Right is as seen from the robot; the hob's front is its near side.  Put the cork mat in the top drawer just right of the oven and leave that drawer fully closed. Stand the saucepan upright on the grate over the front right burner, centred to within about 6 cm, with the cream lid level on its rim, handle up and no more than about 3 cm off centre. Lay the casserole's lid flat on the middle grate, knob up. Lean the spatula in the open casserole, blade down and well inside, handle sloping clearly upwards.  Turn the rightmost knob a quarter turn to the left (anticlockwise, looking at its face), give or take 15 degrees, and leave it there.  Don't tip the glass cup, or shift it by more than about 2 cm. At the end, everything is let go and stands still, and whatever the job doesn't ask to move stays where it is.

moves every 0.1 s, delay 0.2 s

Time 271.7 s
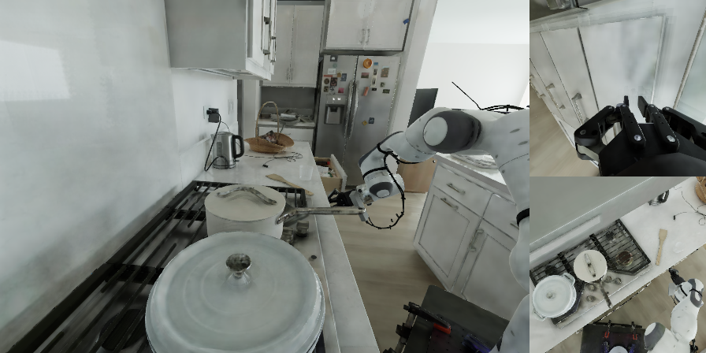C521 R575632503421553531449415513025e627522393

R527433447517483492517
R525448454512487494509
R527445453513487494500
R528443451515485493500
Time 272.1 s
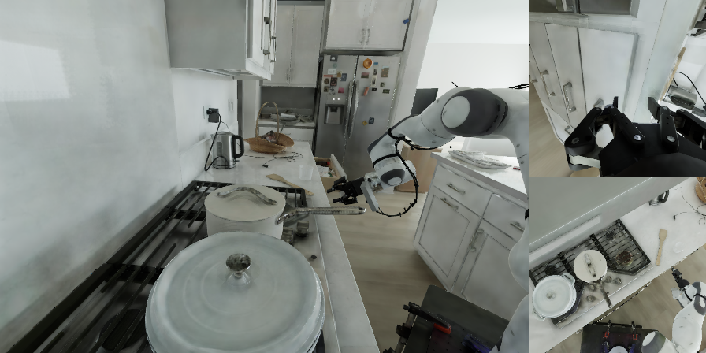C521 R578618498420553530445417498056e630511385

R529437447518483492500
R527451455513487494500
R526448453514487494500
R522448447515485493500
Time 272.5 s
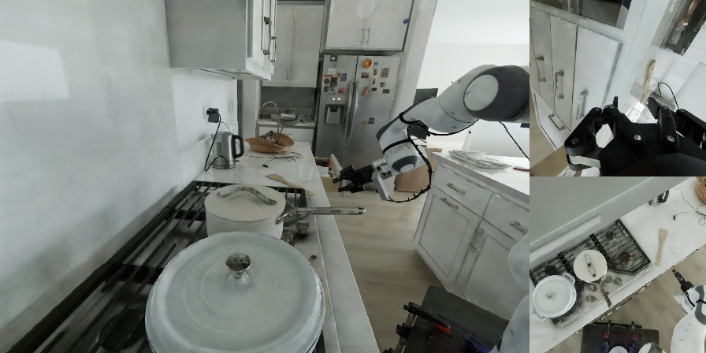C521 R581599490420553527441423477056e631499373

R520443440518483492500
R518456448514487494500
R513457442514487494500
R507460435515486494500
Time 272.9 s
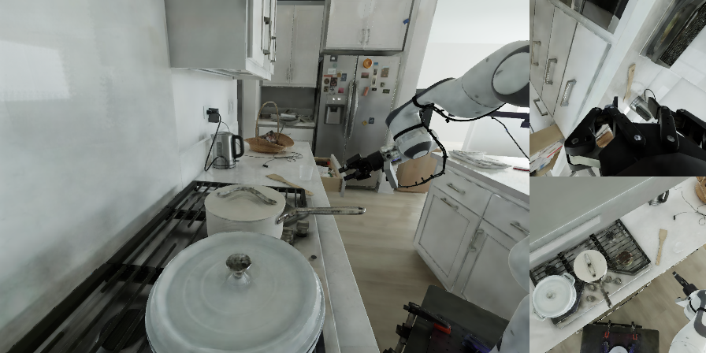C521 R583584482420554525441431459056e633492361

R501466432514486494500
R497470432513488494500
R495475434512489495500
R501486447509492496500
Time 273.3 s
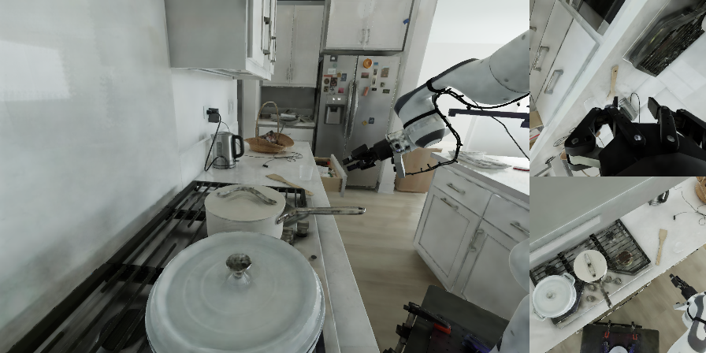C521 R580571471419554523443440444056e634486347

R501490449509492496500
R500492450510492495500
R495491447510492495500
R499494455509494495500
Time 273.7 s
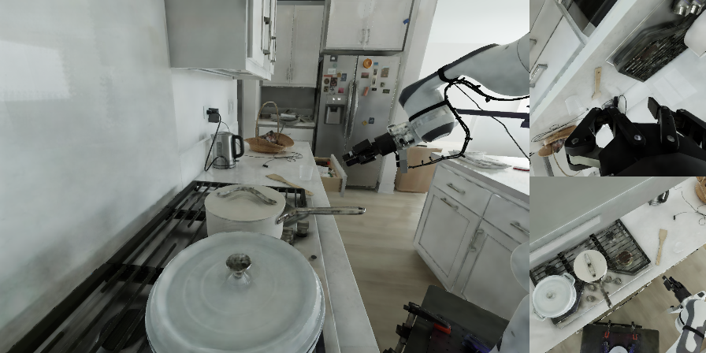C521 R575564459418554521448446434056e635483335

R499493454509494495500
R499492453510494494500
R497491450511493494500
R501495459510495495500
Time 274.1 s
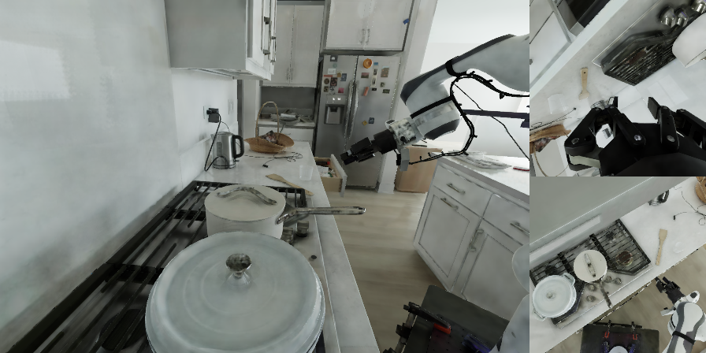C521 R569560449418554518452451427056e636483325

R501494458510495495500
R500494456511494495500
R496493453511493495500
R501496461510495495500
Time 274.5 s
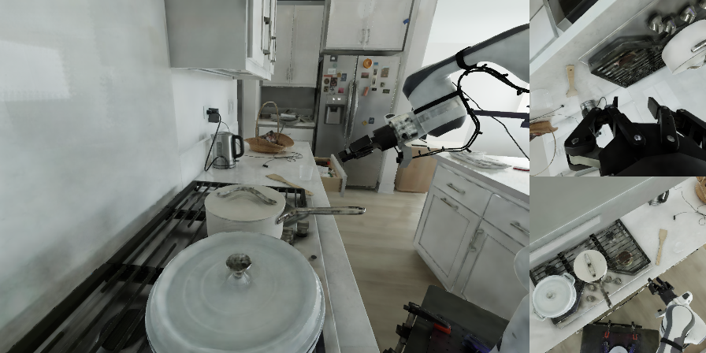C521 R563555439418554517456457421056e637483316

R501496460510495495500
R500495458511495495500
R497494455512494494500
R501497463510495495500
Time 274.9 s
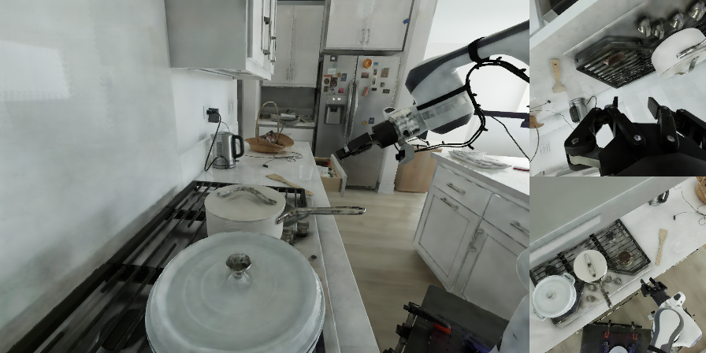C521 R558551429417554515460463416056e639484307

R501497462510495495500
R501498461510495495500
R497497457511494495500
R502500465510496495500
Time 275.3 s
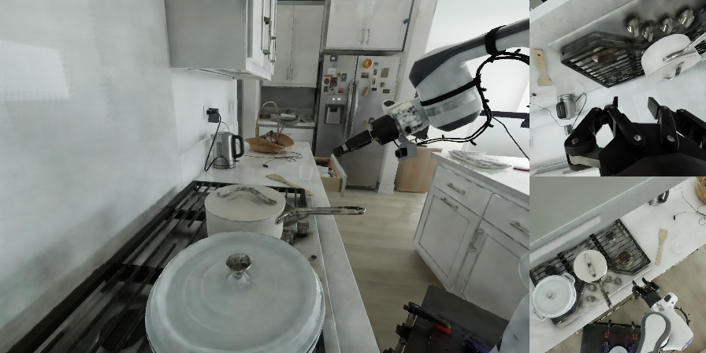C521 R552546419417554514465471411056e641487298

R502504463510497495500
R502507461510497495500
R499509456510496495500
R503509465509497496500
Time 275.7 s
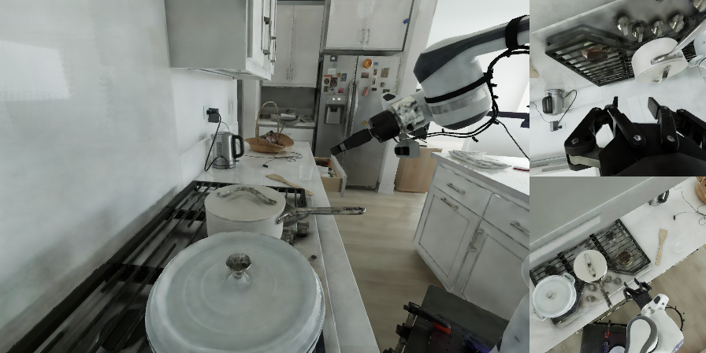C521 R547543410417555513470477407056e643490292

R504513465508498497500
R504518464508499498500
R501522459508498498500
R505520468507499498500
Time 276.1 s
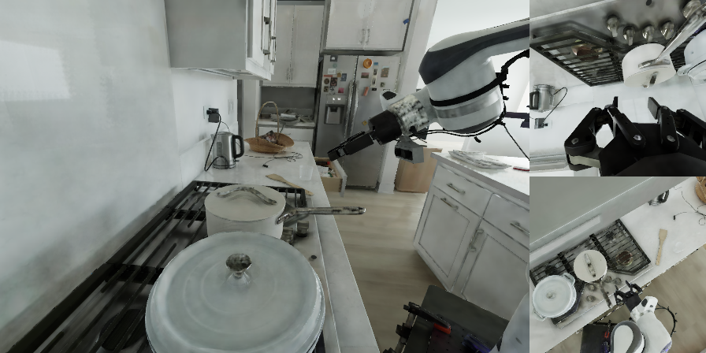C521 R542543399418557512475485404056e647493285

R506520469508499498500
R507520472508500499500
R506521473507500499500
R507521476507499499500
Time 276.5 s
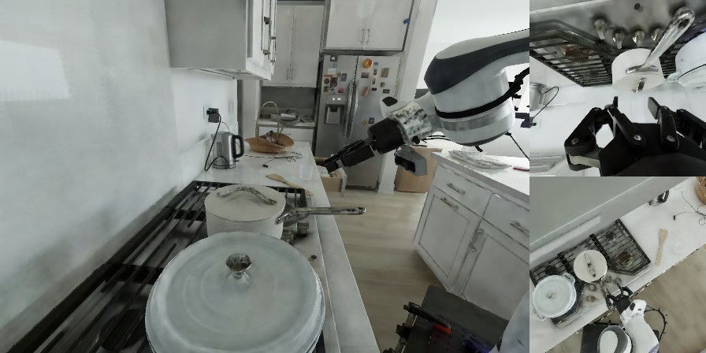C521 R538547387419557512479490403056e652498279

R510518483507500499500
R511516488506500499500e509520480
R511514491506500499500
R511513493506500498500
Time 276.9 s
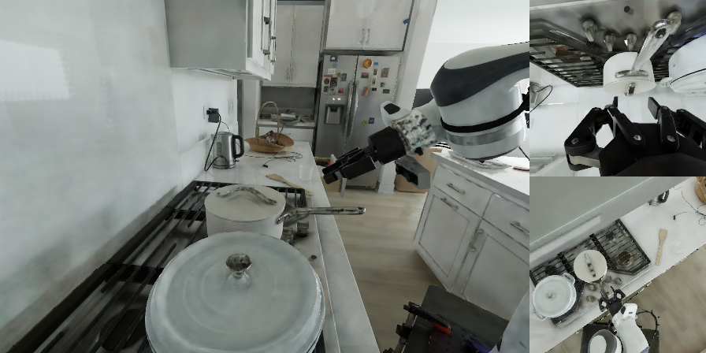C521 R535551379419557512481493402056e655502275

R512513495506500499500
R511512496506501499500
R511513496505501499500
R511513495505500499500
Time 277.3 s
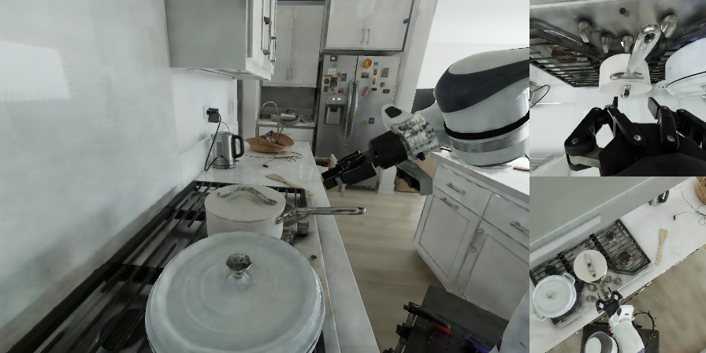C521 R534552375419557512482495402056e656504273

R512511498505500499500
R513510501505501499500
R513509504504501499500
R513508505504501499500
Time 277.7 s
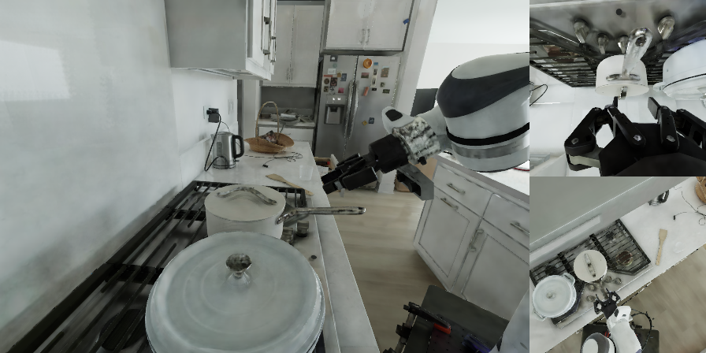C521 R534553373419557512483496402056e657505272

R513508505504501499500
R513508505504501499500
R513508505504501499500
R513508505504501499500
R513508505504501499500
R512507504503501499500
R509505503
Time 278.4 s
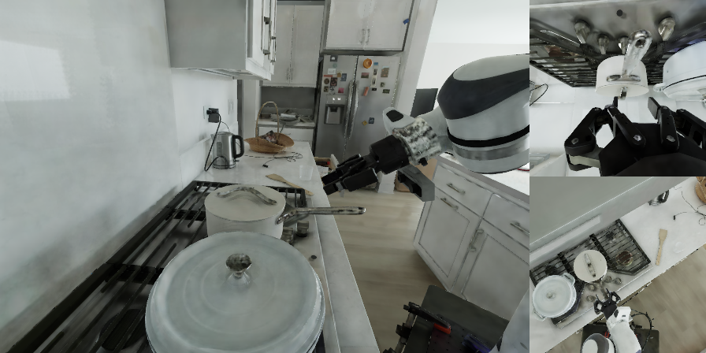C521 R534554373419557513482497402056e658506271

R505502502
R503500502
R501500502
R501501502
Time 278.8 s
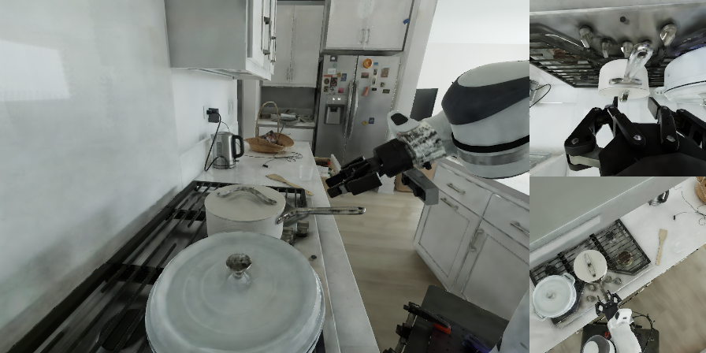C521 R537556373419557515482499402056e659507270

R501501502
R501501502
R501501502
R501501502
R501501502
R500500502
R500500502
R500500502
R494509503
R488518504
R481530505500501500500
R475539506
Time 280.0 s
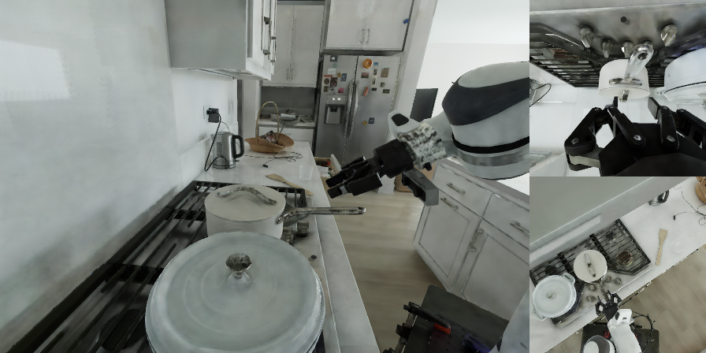C521 R537556373419557515482500402056e658507270

R474538507
R474532506
R473523507
R472517507
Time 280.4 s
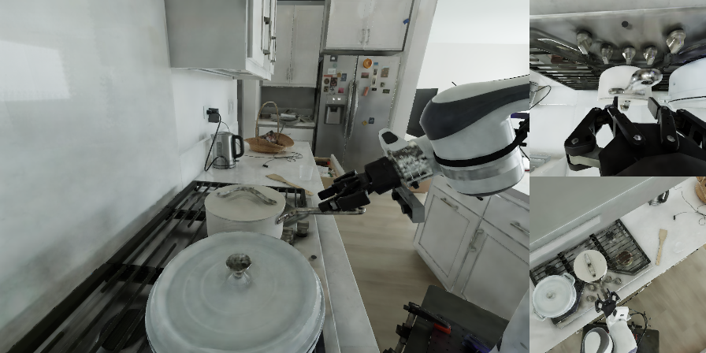C521 R533566374419556517480501402056e654502274

R472515508
R473514507
R478510506
R482505505
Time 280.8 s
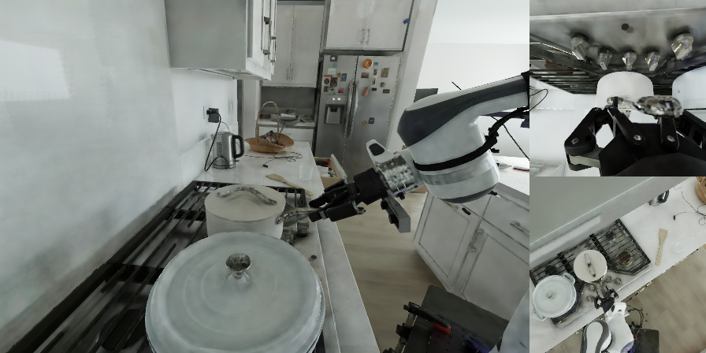C521 R528572375419557516481501402056e647496280

R486501504499500500460
R489498503499500500460
R490497503499500501460
R491497502499500501460
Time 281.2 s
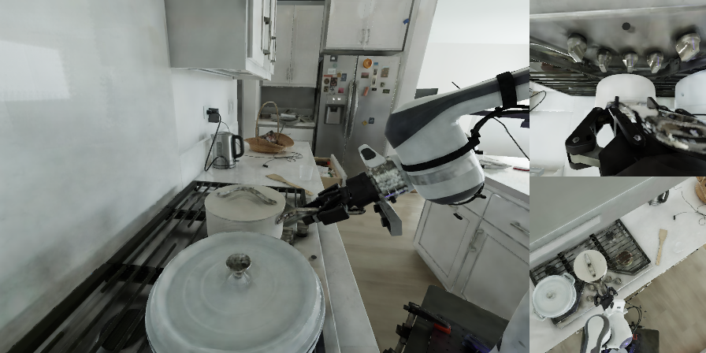C521 R525575376420557516481501402048e643493284

R491497502499500501466
R491498502499500500475
R491498501499500500477
R491498501499500500477
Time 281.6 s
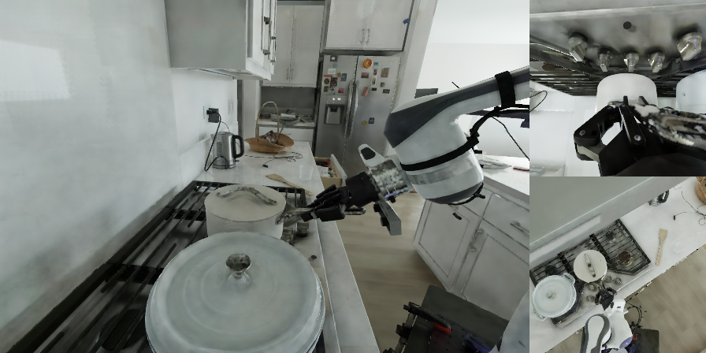C521 R525575376420557517480501402023e643493284

R491498501499500500477
R491498501
R491498501
R491498501
R492498500
R493490500499499504490
R494482500500499508490
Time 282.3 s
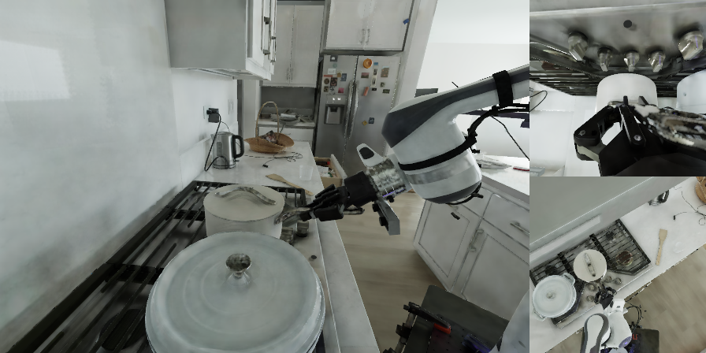C521 R524575376420558517480501402023e643493285

R494471500500499509490
R494461500500499510490
R495449501500499510490
R496437503500499510490
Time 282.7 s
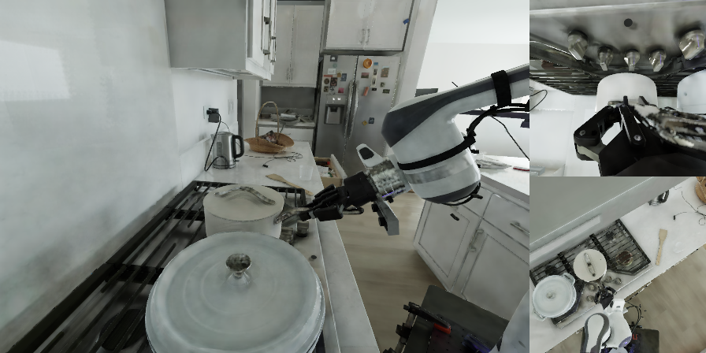C521 R524574377420557517480501402023e643493285

R499435517500498510490e520506495
R503436529500498510490e514501502
R504447526500498509490
R506456533499498509490
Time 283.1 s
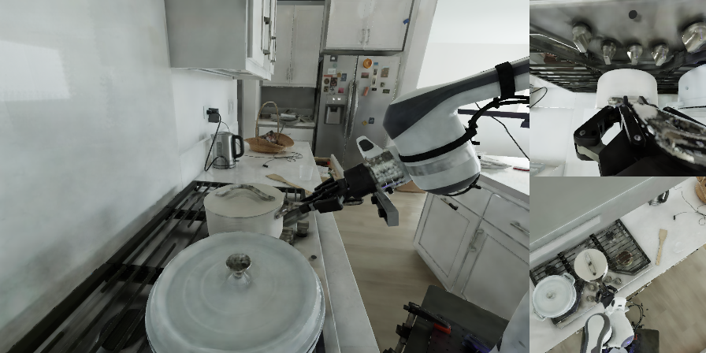C521 R524569379419556516482502402023e643492286

R506462538499497508490
R504463539500497508490
R505463546501496508490
R505464550501496508490
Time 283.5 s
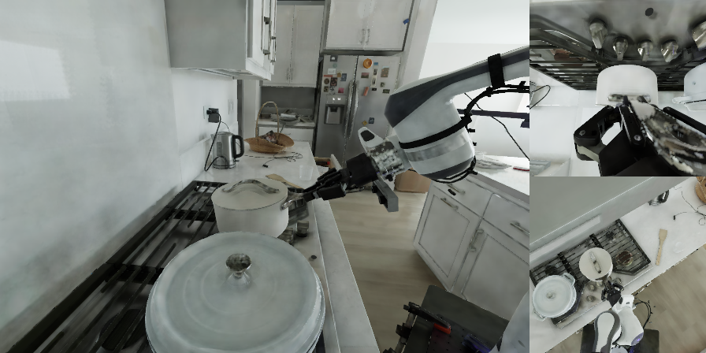C521 R527566388418556514483500401023e643490290

R505465546501496508490
R505465548501496508490
R505465548501496508490
R504465543501495508490
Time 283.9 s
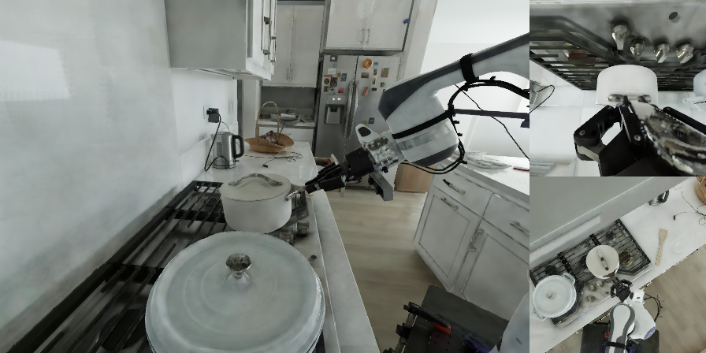C521 R530566398418556512486500401023e639487297

R504465545501495508490
R504465547501495508490
R503465542501495508490
R504465544501495508490
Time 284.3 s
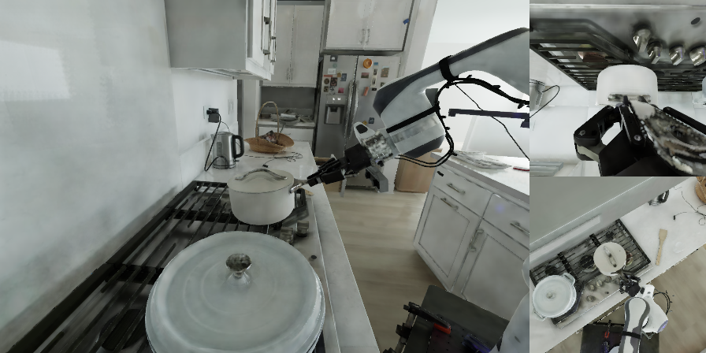C521 R534566413417556509488499401023e635484309

R504465545501494508490
R503464541501494508490
R504466543501494508490
R504467545501494507490
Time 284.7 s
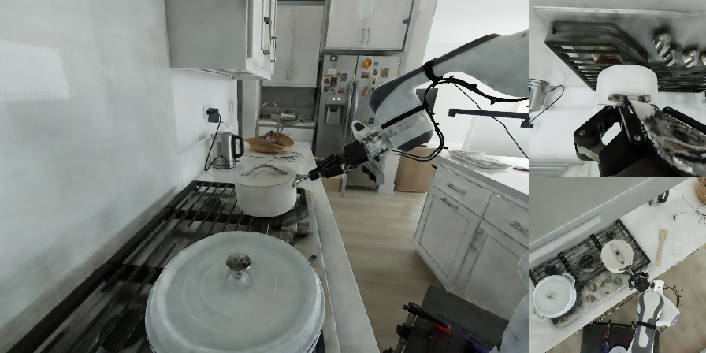C521 R538567425417555507491499400023e632483320

R503468536501495507490
R501478526501496507490
R499487515501496507490
R498487506500496506490
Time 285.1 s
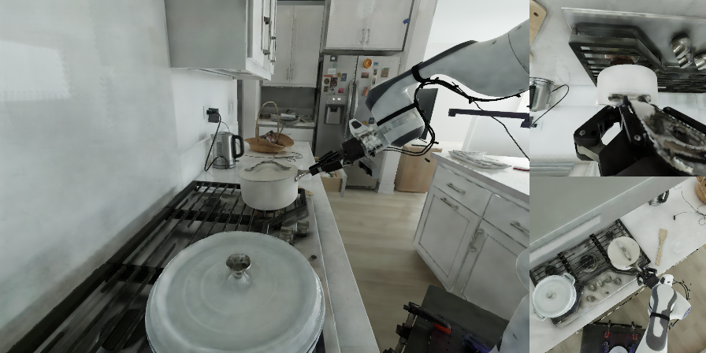C521 R540567438416555505494500400023e630483331

R499492500500497505490
R499496498500498505490
R500495496500498504490
R500498495500498504490
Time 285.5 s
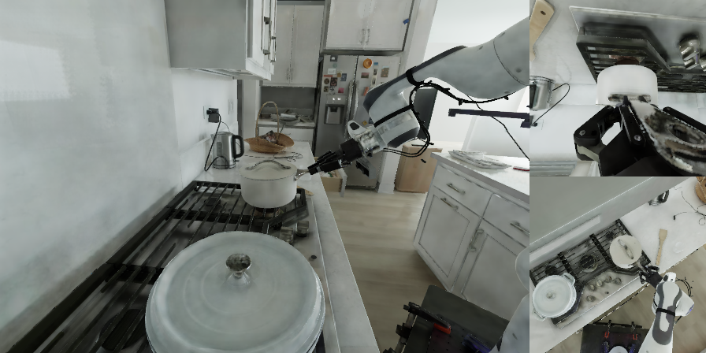C521 R540568441415553504496500400023e629484336

R501499495500498503490
R500500494500498503490
R500498494500498503490
R500499493500498503490
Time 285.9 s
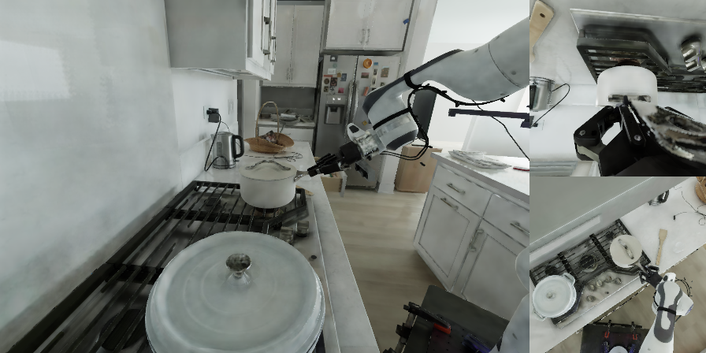C521 R540570442415552503496500400023e629484338

R500500493500498503490
R500501492500499503490
R500503492
R500503492500499502533
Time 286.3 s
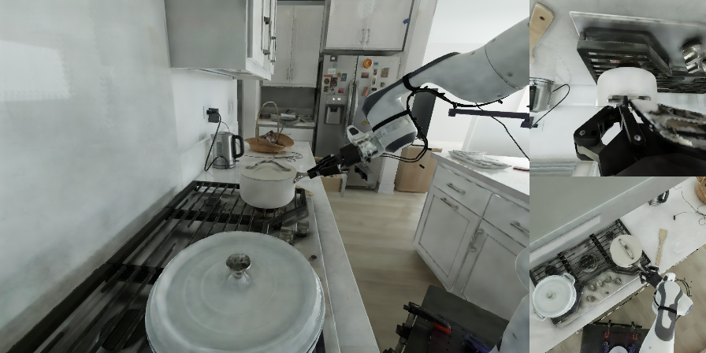C521 R540572442414552503496500400023e629484339

R501502491500498502533
R501501491500498501533
R501501491500498501525
R502500491500499501516
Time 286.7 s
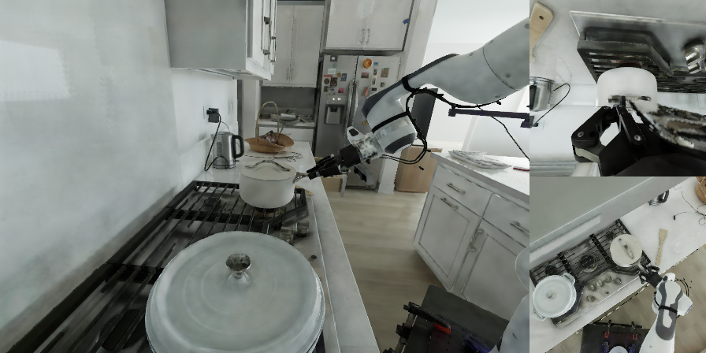C521 R539572443414551504496500400036e629484340

R502499491500499501507
R502499491
R502499491
R502499491
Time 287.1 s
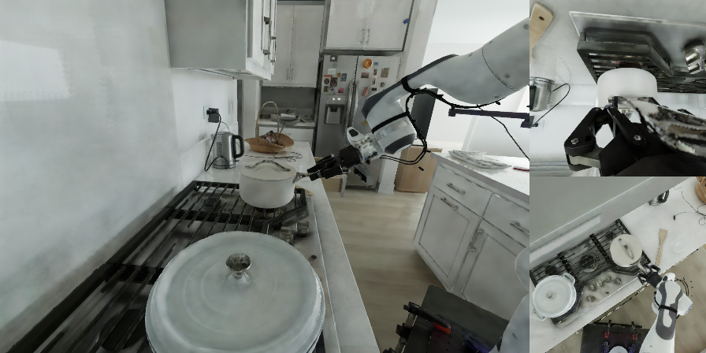C521 R539573443414551504496500400056e629484340

R502499491
R502499491
R502499490
R502499491
R502498492
R502497493
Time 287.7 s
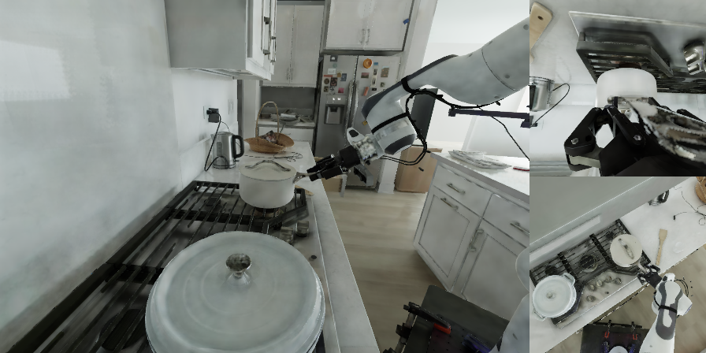C521 R539573442414550503496500400056e629484340

R502496493
R502496493
R502497494
R502497495
R502498496
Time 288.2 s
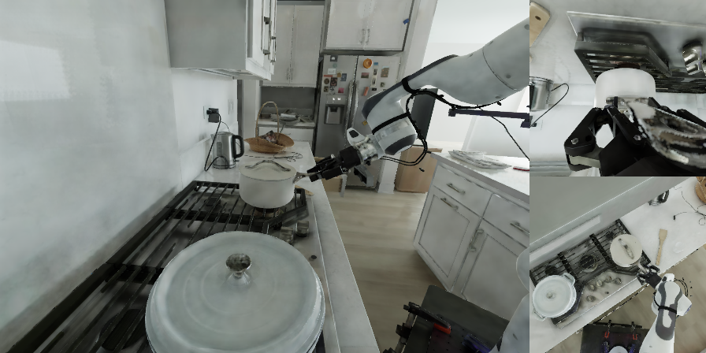C521 R539573441414550503496500400056e629484340

R502498496
R502498496
R502498496
R501498496
R501498496
R501498497
R500499498
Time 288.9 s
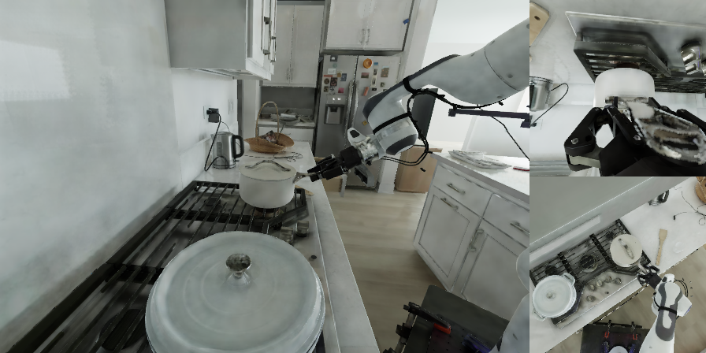C521 R540573441414550503497500400056e629484339

hold
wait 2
R511492499
R522484499
R538473499
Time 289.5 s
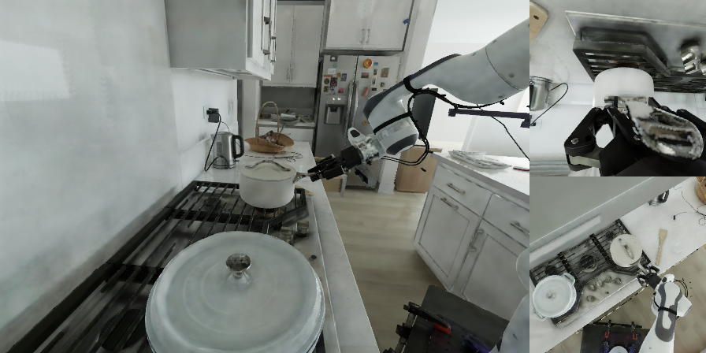C521 R540572440413550503497500400056e629484338

R550465497
R558458491499498497530
R560454484498497495530
R541462470499494492527
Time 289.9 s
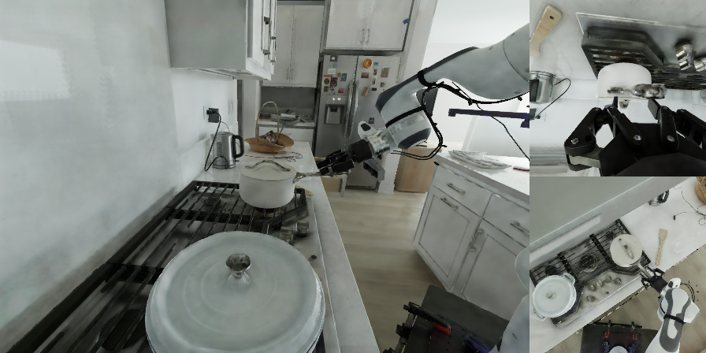C521 R549565441412548503498502400058e632483333

R521472460499492489518
R504482453500490486509
R499492464499492488500
R495495465499492488500
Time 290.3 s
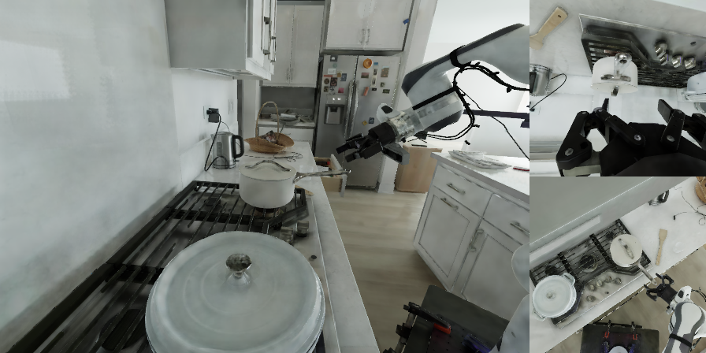C521 R561553435414551498504503400086e636482323

R493497463500492487500
R491497459500491485500
R493497468500493487500
R492496467501494488500
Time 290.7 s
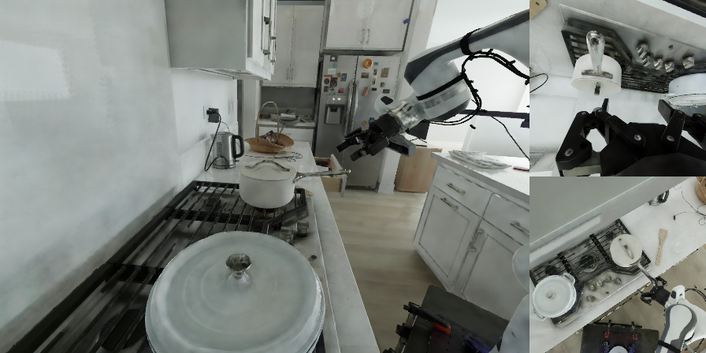C521 R559549423419558489515503401087e636483315

R491496466501494488500
R488497461501493487500
R490499469501495489500
R488499469501496489500
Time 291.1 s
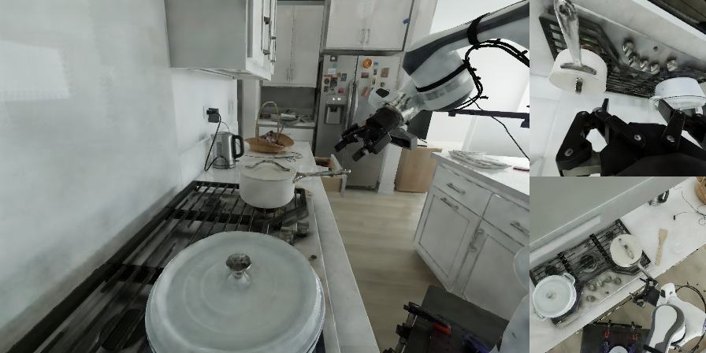C521 R554546410427566481527503404087e637484308

R487500468502496490500
R485500464502496489500e506505482
R488501471502497490500e506504486
R486501470502498491500
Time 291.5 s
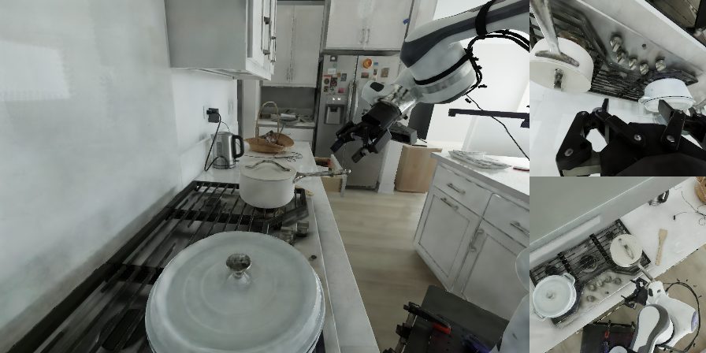C521 R549544399434571477535502406087e638485303

R483502470502499492500
R480503467503498492500
R484503475503499492500
R482503474503500493500
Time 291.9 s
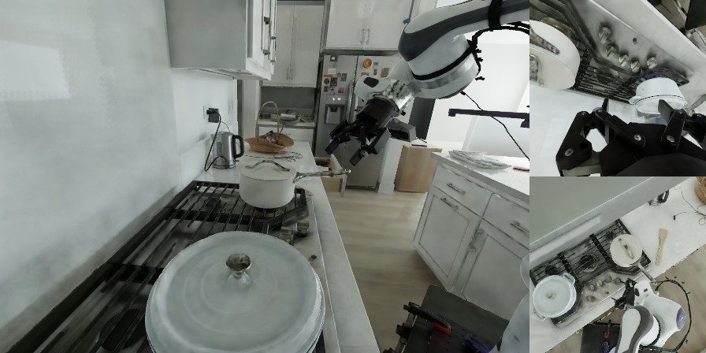C521 R544543388439574474541501409087e640487299

R480503474503500493500
R477503470504500493500
R480503477503501494500
R478502477504501494500
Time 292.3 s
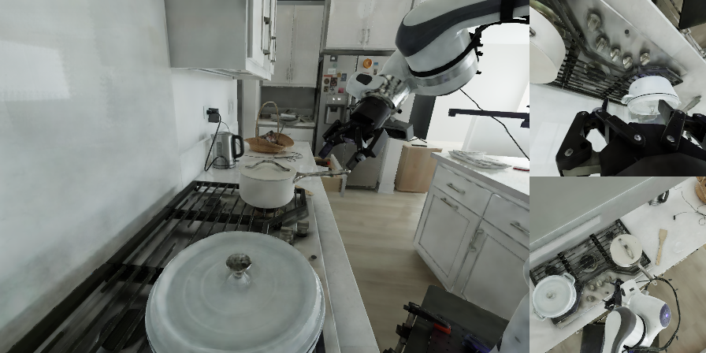C521 R538543377443577471546501411087e641488295

R476501477504501495500
R472501473504501495500
R475500479504502496500
R472498478504502496500e501500500
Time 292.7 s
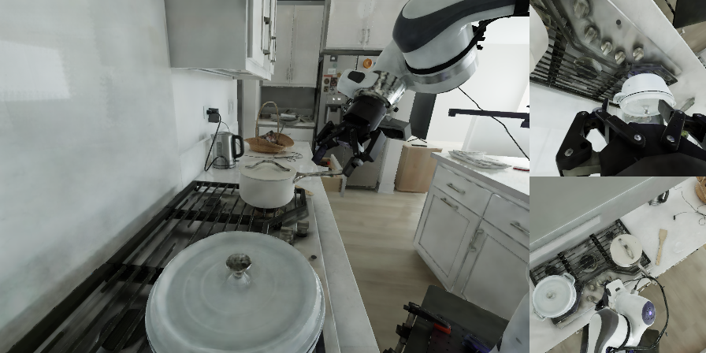C521 R533544367448580470550500413087e642489292

R470497476504501496500e500499502
R466496472504500496500
R471496480504501496500
R469496479504501496500
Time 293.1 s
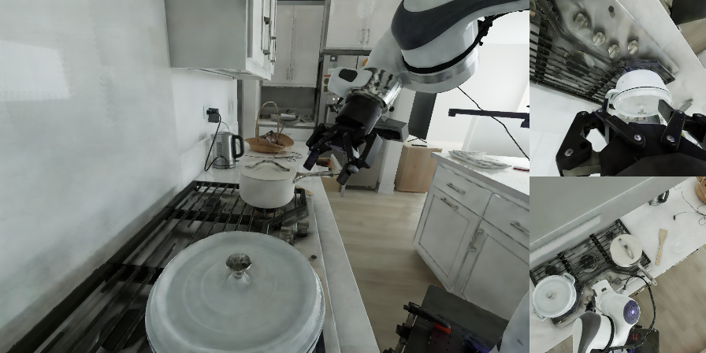C521 R527544356452582470553500415087e643490290

R468496478504500496500
R464496473504500496500
R468496479504500496500
R466496478504500496500
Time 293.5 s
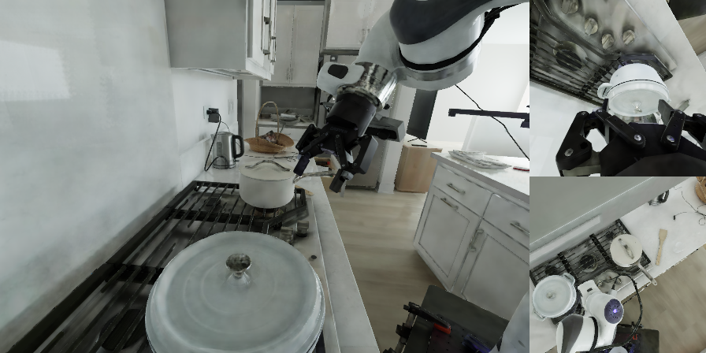C521 R521544346456585470556500417087e643490290

R464496477503499496500
R461496473503499496500
R465497480503500497500
R465496479503499497500
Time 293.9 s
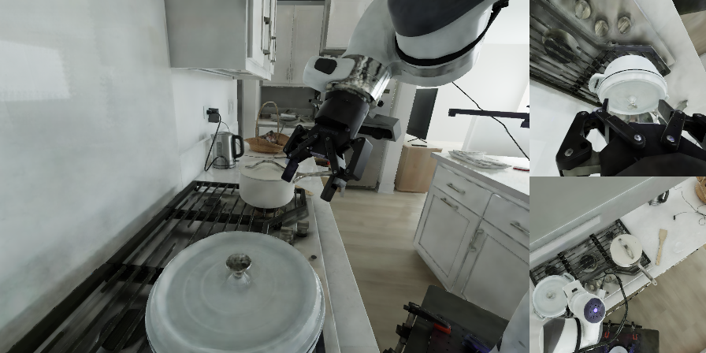C521 R515544336459586471559500419087e642490289

R465496479503499497500e484490523
R465495479503499497500e483489524
R466495480503500497500
R470495486502501498500
